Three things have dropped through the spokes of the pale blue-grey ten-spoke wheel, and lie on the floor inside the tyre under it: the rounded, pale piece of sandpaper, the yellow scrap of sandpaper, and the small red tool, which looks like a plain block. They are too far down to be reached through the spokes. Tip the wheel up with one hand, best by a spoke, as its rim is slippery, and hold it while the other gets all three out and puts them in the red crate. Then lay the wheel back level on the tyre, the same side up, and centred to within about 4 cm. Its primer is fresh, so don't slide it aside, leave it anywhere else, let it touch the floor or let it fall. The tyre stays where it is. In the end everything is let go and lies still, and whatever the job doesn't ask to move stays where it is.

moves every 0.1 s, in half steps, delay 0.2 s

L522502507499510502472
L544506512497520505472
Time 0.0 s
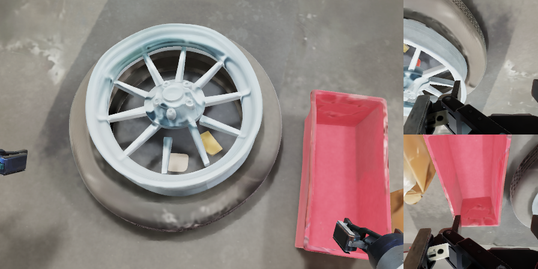C570 R577693275510588547402499522088e530651133 L403696314512589543402503522088e383649168

L585512523496538511474
L619514536495552513492
L647514548491562516500
L663514557490570519500
L671514563488572519500
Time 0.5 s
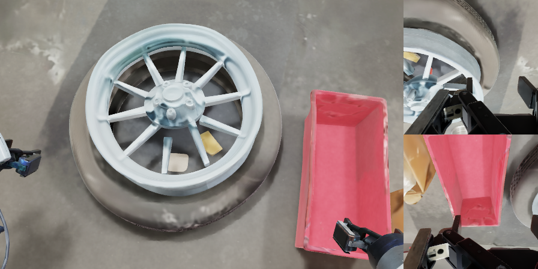C570 R577693275510588547402499522088e530651133 L416699316515591539409497542060e380644175

L675516566488574519500
L675516566488574519500
L675516566488574519500
L675516566488574519500
L675516564488574519500
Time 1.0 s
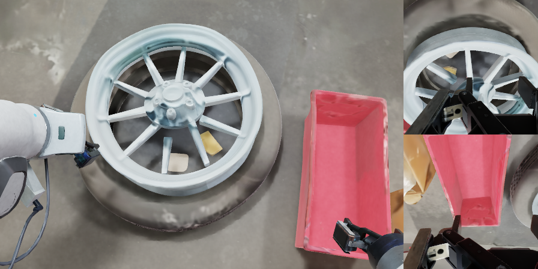C570 R577693275510588547402499522088e530651133 L446703324517595525439490579060e381630201

L674516560486574520500
L674516558486574520500
L674514558486574520500
L674514558486574520500
L676518558486572520500
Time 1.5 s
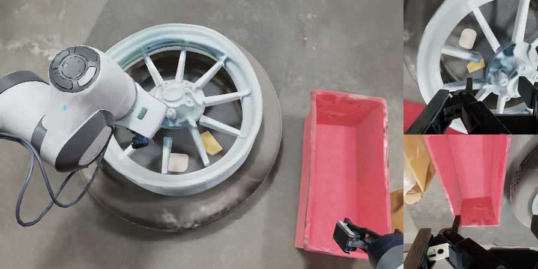C570 R577693275510588547402499522088e530651133 L476707333512598513484489598060e398625229

L676524558486572518500
L663556555488568517500
L650586554489562515500
L606626543493544512500
L569650533496530509500
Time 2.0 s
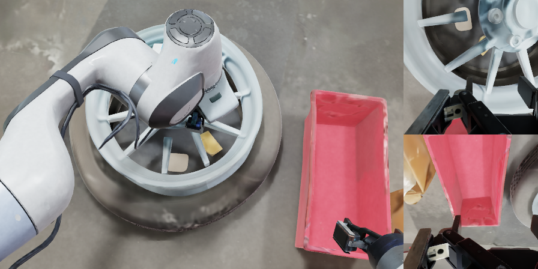C570 R577693275510588547402499522088e530651133 L506716341504600502529497596060e420632251

L534642525499518506500
L515620519501510504500
L503586514502506501500
L498564509504506501500
L495542503504506499500
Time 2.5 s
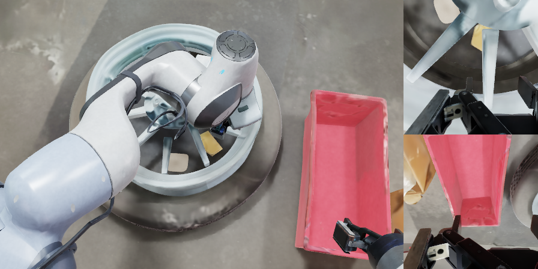C570 R577693275510588547402499522088e530651133 L515744345500600498539502592060e433643264

L494532501504506499500
L494520501504504499500
L494516501
L495508503
L495504503
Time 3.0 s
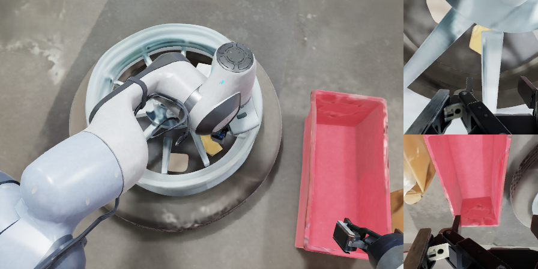C570 R577693275510588547402499522088e530651133 L515751345500600498539502592060e435646265

L495500503
L495500503
L495500503
L495500503
L494500501
L496498501
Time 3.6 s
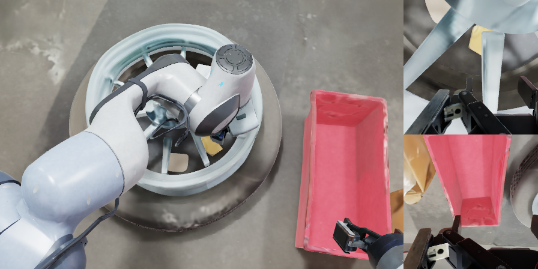C570 R577693275510588547402499522088e530651133 L515752345500600499540501592060e435646266

L498496499
L498494499
L497494497
L497494497
L497494497
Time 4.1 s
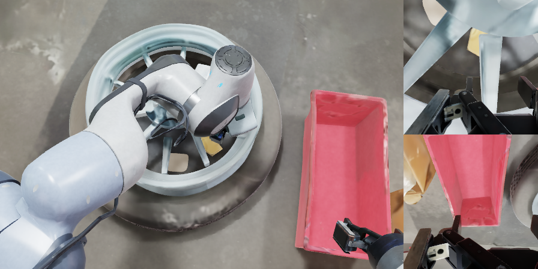C570 R577693275510588547402499522088e530651133 L515752346500600500541500591060e435646266

L497496497
L497496497
hold
hold
hold
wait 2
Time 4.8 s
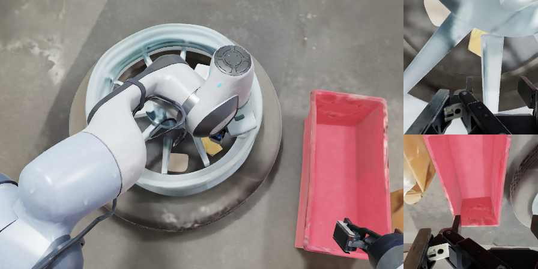C570 R577693275510588547402499522088e530651133 L514751345500600500541500591060e434645265

L499502496500500500460
L496502491500500500460
L495500487500500500460
L496500491500500500460
L497498495500500500476
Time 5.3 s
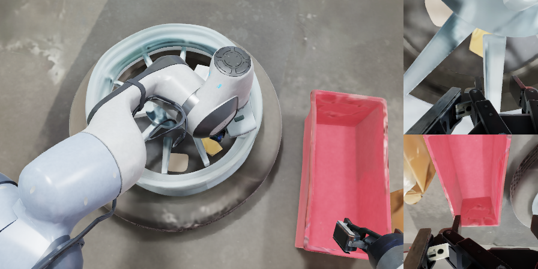C570 R577693275510588547402499522088e530651133 L514752344500600499541501591024e434645265

L497498495500500500483
L497498495500500502484
L497498495500500502484
L497498495500500502484
L497498495
L497498495
L497498495
L498488500
L499478506
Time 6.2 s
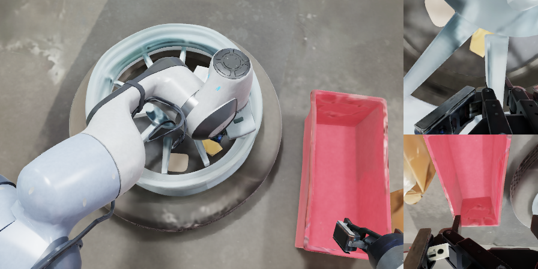C570 R577693275510588547402499522088e530651133 L514752344500600500541500591016e434644265

L498462511500500500490
L497446515500500498490
L497438515497500497490
L496430517496500493490
L494416518493500489490
L490402519492500483490
L487382522491500478490
L484366526490498474490
L476352530491498469490
L469342534490498467490
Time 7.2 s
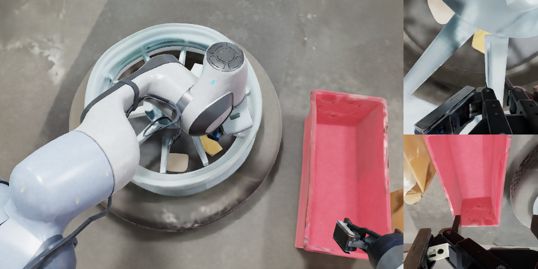C570 R577693275510588547402499522088e530651133 L514748344506600495542502591016e431643265

R487506513500494500500 L461334536489498463490
R471510525498488500500 L452328540489496461490
R446520549498476499500 L440324543488496458490
R424528571496468499500 L431322547488496456490
R406536591496460499500 L420324553487496454490
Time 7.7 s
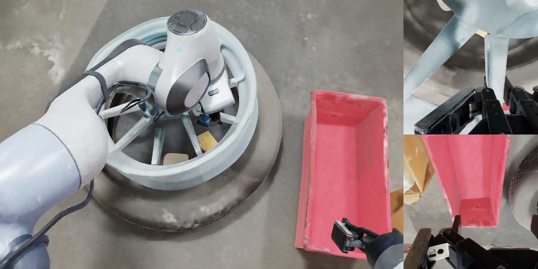C570 R574694277508588546402500518088e532649134 L510730345524596486543503590016e423638263

R396540602494456499500 L411326558487496452490
R395540606494454499500 L398332565484494450490
R396538608492454500500 L389336571484494448490
R396534610492454500500 L381346579484494448490
R397532612492454500500 L376354584484494450490
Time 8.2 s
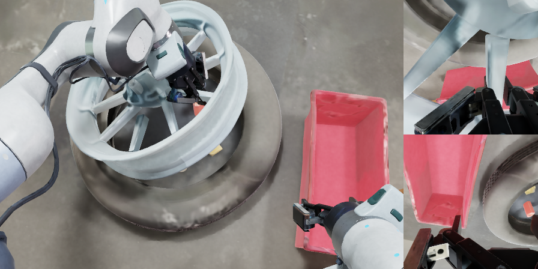C570 R556702292498589545400502491088e543640145 L499707349549583474543503590016e413633260

R397532612492454500500 L370368587484494450490
R397534614492454500500 L369380590484494450490
R397534614494454501500 L367394592484494448490
R399536616494454501500 L368406596484496448490
R399536616494456501500 L371420600482496451490
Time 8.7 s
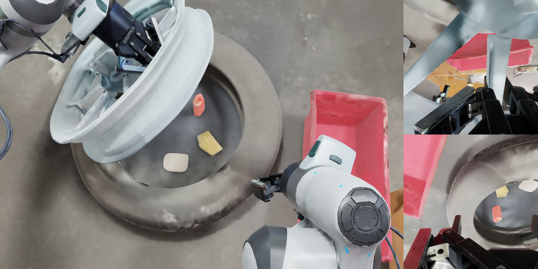C570 R536710309487592538407503462088e549628167 L478686355571562466542502591017e403634264

R399536616494456499500 L374430601482496451490
R398536616494456499500 L383444597483498455490
R398536618494454499500 L392454591486498456490
R409532605494460499500 L408466581489500461490
R423528592494466499500 L421474574490500467490
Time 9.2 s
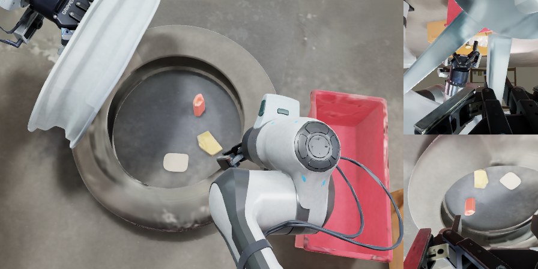C570 R517717326478593529422501437088e546624193 L456674366585535461541502591017e394640275

R442518569496474499500 L441482563494500475490
R456508551496480501500 L457488555495500481490
R472498531497488503500 L476492547499500486490
R483492516497492503500 L486494538500500490490
R490490509 L494494534502500491490
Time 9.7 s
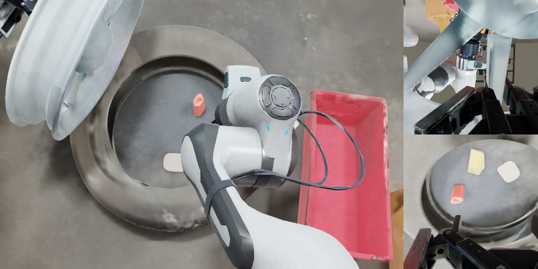C570 R506723338476594523433501426088e540626210 L445672372589522460541502591017e388648283

R493490504 L497496531502500491490
R493492504 L497496531502500491490
R493494504 L497496531502500491490
R495494505 L497496530502500491490
R497498505 L500496527503498493490
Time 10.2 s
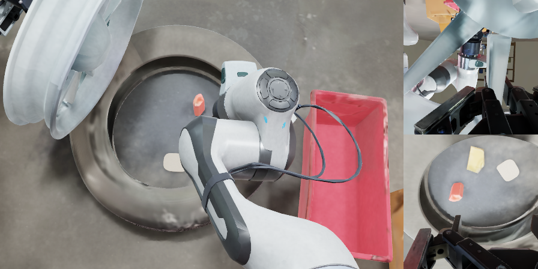C570 R506722339475594522434500424088e539626212 L444671372589521460541502591017e388650284

R497500505 L503498522
L506498519
L508498517
L508498517
L508498517
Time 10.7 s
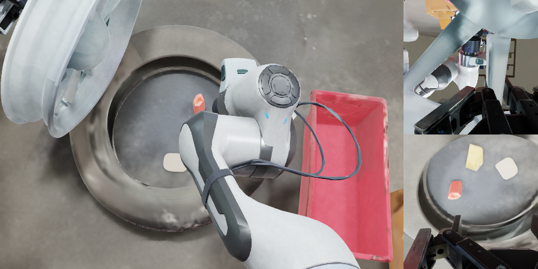C570 R505721339474594522435500424088e539626212 L443671374589518459541502591017e387652286

L506498517
L506500515
L505500511
L504500509
L503500505
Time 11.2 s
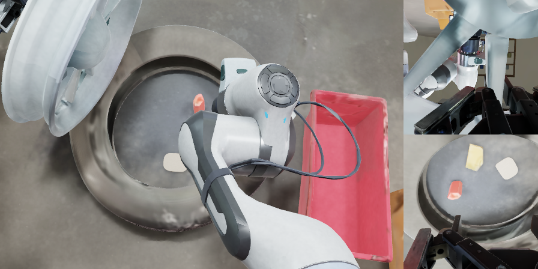C570 R505722340474594522435500424088e539626212 L444671375590518460541500591017e387652287

hold
hold
hold
hold
hold
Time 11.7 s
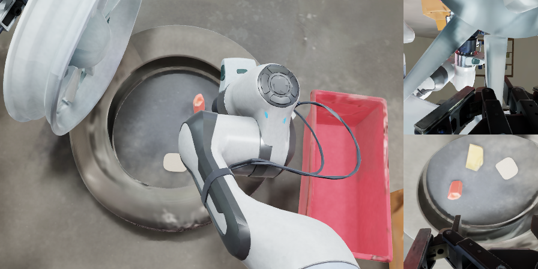C570 R505722339474594521435499424088e538627214 L444671376590519461540500592017e387653287

R494514508495506495500
R485528516489512488500
R473562533479520478500
R463594552470526468500
R463634562467528464500
R469662569469528462500
R489682558476522469500
R504686544483518473500
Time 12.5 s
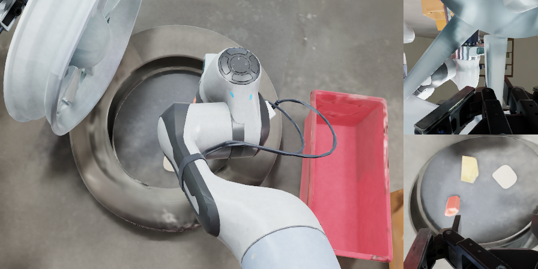C570 R498737343488599507425496434088e531633227 L444671376590519461540500592017e387653287

R520682526492510481500
R528672516497506488500
R531646509502504491500
R528624504503504495500
R521596501
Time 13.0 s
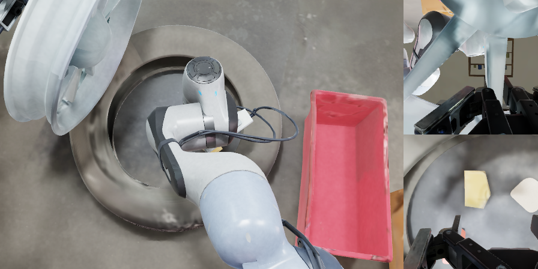C570 R500771347499600498421498439088e521647245 L445671376590519461540500592017e387653287

R516576498
R510556498
R507544496
R505532497
R503526497
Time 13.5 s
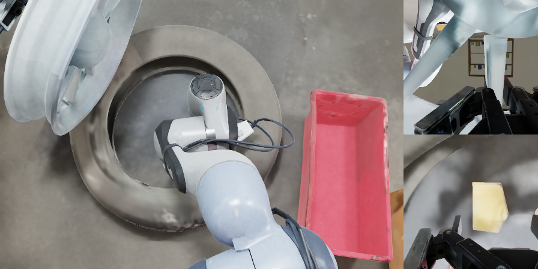C570 R503786347501600498420500440088e520654251 L445671376590519461540500592017e387653287

R503518497
R501512498
R501510498
R501508498
R501508498
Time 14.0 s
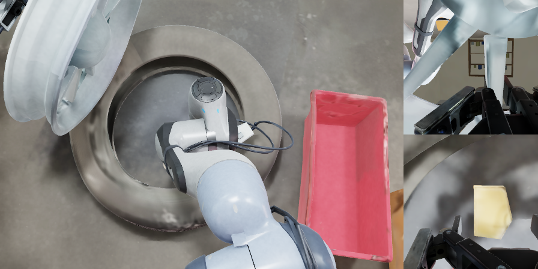C570 R503788347501600498420500440088e520655252 L444671376590519461540500592017e387653287

R501508498
R501508496
R503506495
R503502497
hold
hold
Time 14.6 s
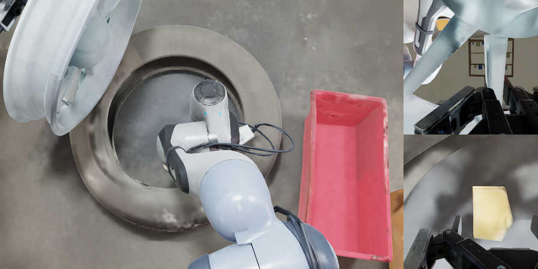C570 R503790347499600500419499441088e521655253 L444671376590519461540500592017e387653287

R502496500
R502496500
R502496500
R500496500
R500496500
R500496500
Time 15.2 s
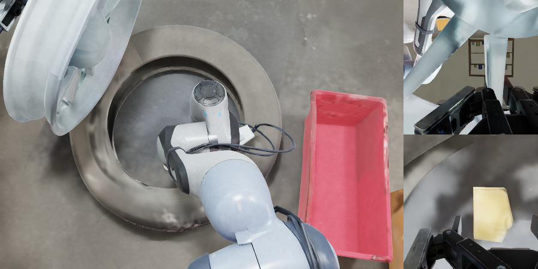C570 R504790347500600500420500440088e521655253 L444671376590519461540500592017e387653287

R500496498
R500496498
hold
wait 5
R500500498500500500460
R500500498500500500460
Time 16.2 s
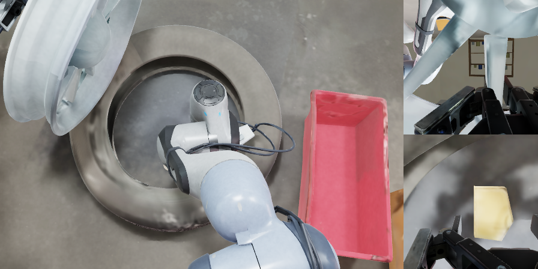C570 R503789347500600500420500440088e521655252 L444671376590519461540500592016e387653287

R500500498500500500460
R500500500500500500460
R500500500500500500460
R500500500500502500460
R500502500500502500472
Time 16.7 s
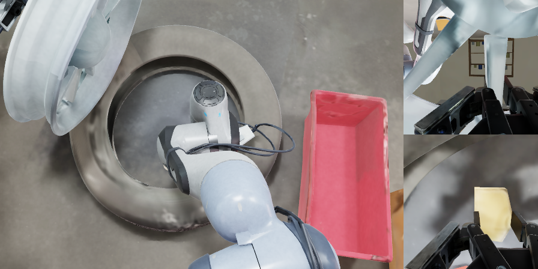C570 R503789347500600500420500440029e521655252 L444671376590519461540500592016e387653287

R502504500500500500487
R502504500
hold
hold
hold
